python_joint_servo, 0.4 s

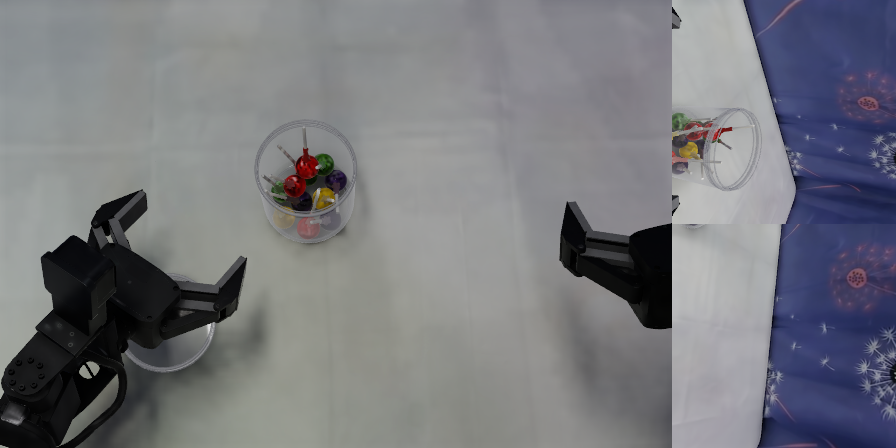R joints 21 -10 -10 -160 -19 80 -2, 360 -236 238, 81 8 -58, 12 -99 3, 107. L joints 23 26 -11 -116 14 12 -17, 389 119 123, 76 -58 -31, -59 -80 4, 107. Camera 157 8 862, 29 -1 -96, -5 -100 0
right.servo_j([0.375, -0.173, -0.173, -2.801, -0.326, 1.400, -0.043])
right.gripper.move(0.107)
left.servo_j([0.395, 0.451, -0.185, -2.030, 0.236, 0.201, -0.294])
left.gripper.move(0.107)

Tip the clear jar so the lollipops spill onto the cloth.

left.servo_j([0.255, 0.411, -0.281, -1.738, 0.191, -0.051, -0.422])
